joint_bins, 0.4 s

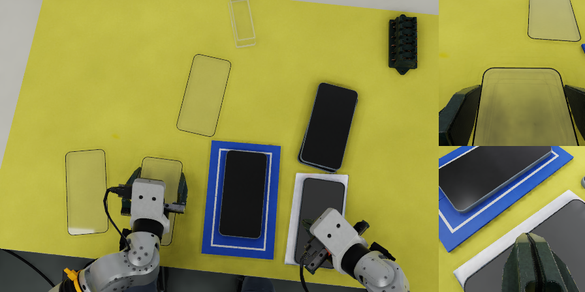R joints 24 -77 -6 -32 50 19 24, 208 -168 43, 48 58 -66, 77 -64 -1, 0. L joints -11 34 -36 -36 -52 33 59, 276 86 28, 87 -5 -49, -6 -100 -1, 70. Camera 144 -25 976, 20 1 -98, 7 -100 0

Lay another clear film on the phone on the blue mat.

128 128 128 128 128 128 128 0 93 165 77 135 99 74 155 191
